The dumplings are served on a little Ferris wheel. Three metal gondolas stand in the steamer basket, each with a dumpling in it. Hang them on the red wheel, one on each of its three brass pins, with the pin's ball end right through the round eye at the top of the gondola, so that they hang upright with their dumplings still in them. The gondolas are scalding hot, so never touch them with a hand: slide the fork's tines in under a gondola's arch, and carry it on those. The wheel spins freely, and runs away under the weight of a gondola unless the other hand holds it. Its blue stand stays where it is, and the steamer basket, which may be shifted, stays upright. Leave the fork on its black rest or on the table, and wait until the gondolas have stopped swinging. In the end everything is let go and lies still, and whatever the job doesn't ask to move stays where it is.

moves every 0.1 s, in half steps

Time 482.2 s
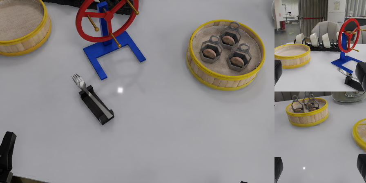C560 R566650284510530595598512486089 L426634308517496599599502483090

R499492508496498499460 L503496506492500503460
R496482515492496499460 L504494512487502508460
R488458540489490498460 L509484521476502514466
R482424566491484493477 L515470528469504519485
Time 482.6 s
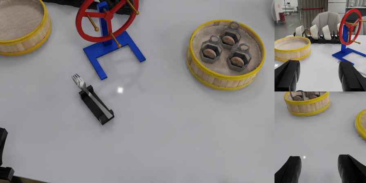C560 R564653286506542591599511488038 L427635310517508598598505483043

R467396598498476490490 L520464537465508522495
R454388621505472491500 L525466543463512522500
R438404629511468492500 L532470550463516520500
R426416631515468492500 L537472555463520520500
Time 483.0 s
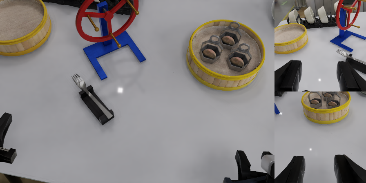C560 R556644303493548588600508504033 L431631317519533592596514475041

R413430625517466493500 L537480553468520515500
R439440587517478495500 L532480546479522507500
R432444584520476497500 L537478553478526503500
R413448587522474499500 L550474571478534501500
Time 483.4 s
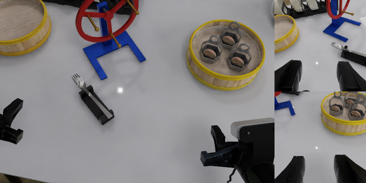C560 R545644316481549585598505519033 L435631326526550582591517461041

R388450597523468502500 L562472585477538498500
R375454591525466504500 L564478597481542495500
R369458582527466506500 L567482605482546489500
R363462568528466508500 L564482611491550483500
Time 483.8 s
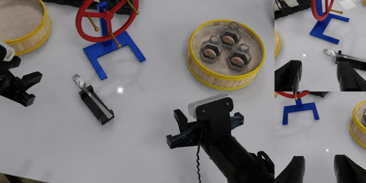C560 R525649328466548581593504537033 L443633345541563567579512440041

R360462559528468510500 L565478613498550476500
R355462545528468512500 L557478614507550470500
R354462536530468511500 L551472613515550465500
R354462525530470513500 L554468597519542467500
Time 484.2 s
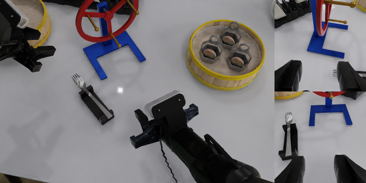C560 R503657332451545574584504554033 L446640369557561555566506425041

R356462521531472515500 L561462579521536466500
R373460530529478516500 L566448544518526471500
R391458542527484518500 L567434516516522473500
R422444547525492518500 L563418490514518475500
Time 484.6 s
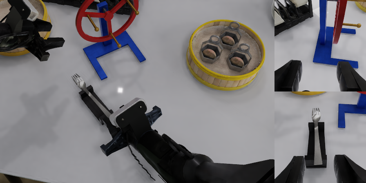C560 R485667333441543568576503564033 L449648380563557552561505421041

R445432547525496516500 L556408481514516475500
R464414538523498517500 L547404478512514476500
R474404530523500517500 L543406477513514478500
R480398527523500517500 L543406477513514478500
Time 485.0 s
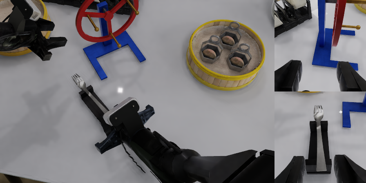C560 R482670336440543568576503565033 L450648381564556552560505420041

R482396525523500517500 L543406475513514478500
R482398525523500517500 L541414475511514480500
R482398525523500517500 L535434476508512485500
R485408521521500515500 L525462480504510489500
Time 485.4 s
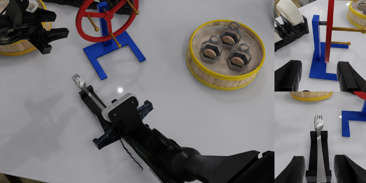C560 R480665338439537570576502565033 L453638379570549553558506419041

R490432514516500510500 L516484485499508492500
R495464505509500505500 L507498493497504496500
R498486502 L502502498
hold
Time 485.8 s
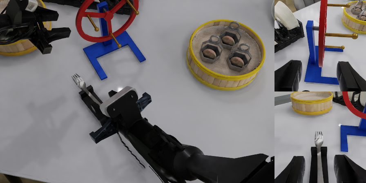C560 R479658339438531572576501565033 L455636378572547551556504417041

hold
hold
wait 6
R493512509 L513510506
R485524519 L527518514500502498500
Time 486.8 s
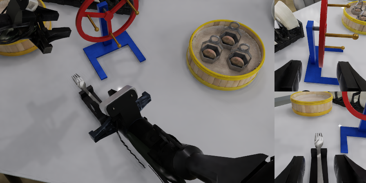C560 R478658340438530572576501565033 L456637378572547550556503417041

R476540526 L536522521
R474552528 L537522527
R478548526 L530514526
R485544519 L526508522
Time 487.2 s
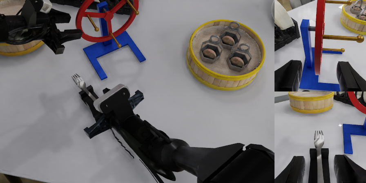C560 R475665344438531572576501565033 L462641381573547549554502416041

R490538512 L519504519
R493532507 L517502516
R495528507 L514500514
R497518505 L510498511
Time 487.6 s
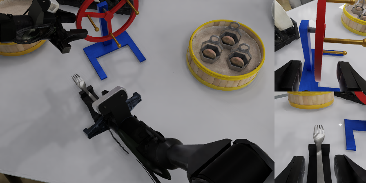C560 R473670346438531572576501565033 L464643383573548549555502416041

R498516502 L505494507
R498518500 L503492506
R500520500 L501490504
R500522500 L501490504
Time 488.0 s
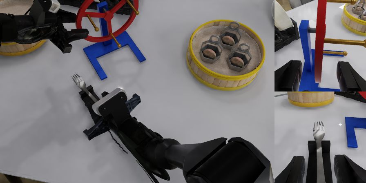C560 R473672346438531572576501565033 L464643383573547549555502416041

R500516500 L501492504
R500508500 L503492504
L502492502
L500494500
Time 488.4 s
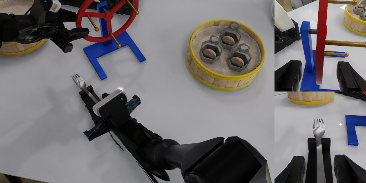C560 R473673346438531572576501565033 L465643384573547550555503417041

L500494500
L500494500
L500496500
hold
hold
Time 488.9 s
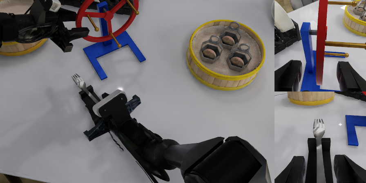C560 R473673346438531572576501565033 L465643384573547550555503417041

hold
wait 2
R500502500500500502467 L500500500500500500467
R500502500500500502467 L500500500500500500467
R500500500500500500483 L500500500500500500483
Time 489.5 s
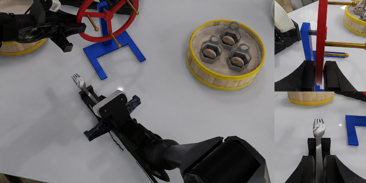C560 R473674346438530572576501565010 L465643384573547550555503417008

R500500500500500500491
R500500500500500500491
R500500500500500500491
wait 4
R500490500
R500478500
R502450500
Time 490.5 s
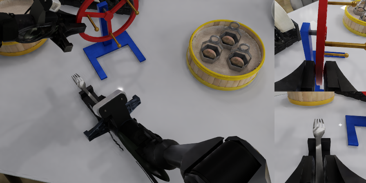C560 R473672346438531572576501565010 L465643384573547550555503417008

R504420499500502500491
R535416501496516501491
R563430500494528499491
R589464502490538500491
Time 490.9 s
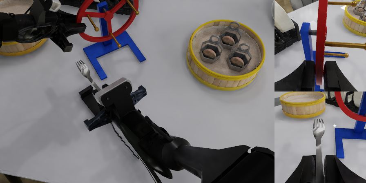C560 R477660347442530576580502560010 L465643384573547550555503417008

R602490502488544498491
R606504501488546498491
R606506501487546496491
R606506501489546496491
